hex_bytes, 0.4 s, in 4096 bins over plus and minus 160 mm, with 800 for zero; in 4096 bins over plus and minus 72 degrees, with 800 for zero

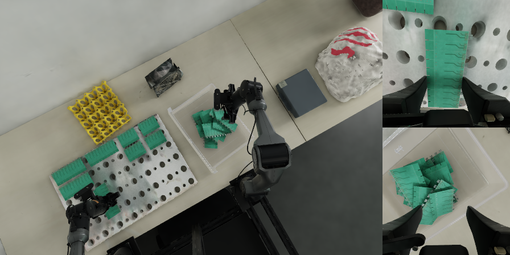R 145 1003 237, -28 96 -9, 3 10 99, 77. L -341 1029 -156, 5 100 -4, 83 -2 56, 59. Camera 1111, 0 99 15, 100 0 0

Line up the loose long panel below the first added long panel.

7D680B8778277EF7CA38A9156F68097ED82645E827
